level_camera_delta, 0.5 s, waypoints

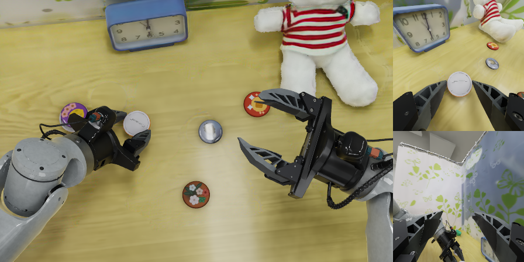R 78 747 238, -89 -33 33, 33 5 94, 66. L -114 1009 314, 50 68 54, 78 -9 -61, 50. Camera 1047, 0 96 29, 100 0 0

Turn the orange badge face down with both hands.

R500500499500500500501 L498528500503502510490
